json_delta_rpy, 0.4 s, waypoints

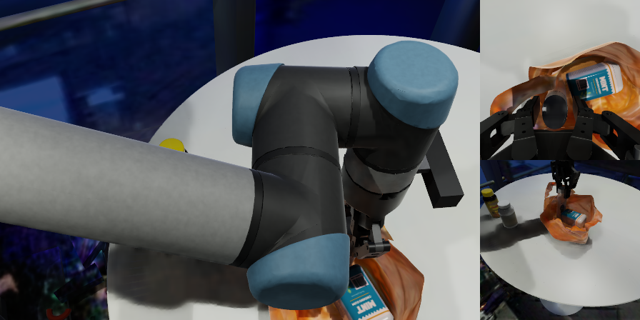R 573 -89 115, 0 0 -100, -26 -97 0, 42. Camera 326 -328 730, 19 53 -83, 94 -34 0

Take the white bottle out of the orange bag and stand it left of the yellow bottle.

{"arm": {"position": {"x": -0.1, "y": 0.1, "z": -1.8}, "rotation": {"roll": 0.1, "pitch": 0.1, "yaw": 0.5}, "grip": 0.45}}
